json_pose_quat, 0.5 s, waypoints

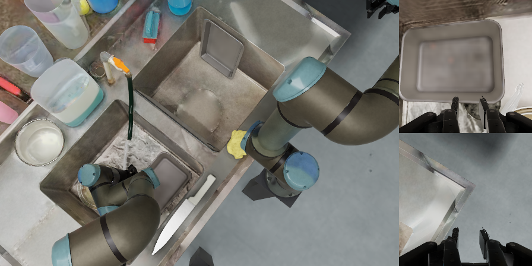R 117 -790 576, 0 0 -100, -86 -50 0, 31. L 462 122 136, -22 -20 -96, 1 98 -20, 31. Camera 171 46 1575, 14 -17 -98, -78 -63 0
{"right": {"position": [0.117, -0.790, 0.576], "rotation": [0.000, -0.867, 0.498, 0.000], "gripper": 0.031}, "left": {"position": [0.462, 0.122, 0.136], "rotation": [0.109, -0.017, -0.989, 0.101], "gripper": 0.031}}

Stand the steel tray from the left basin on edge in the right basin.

{"right": {"position": [0.116, -0.790, 0.576]}, "left": {"position": [0.426, 0.177, 0.087], "rotation": [0.111, -0.017, -0.985, 0.128]}}
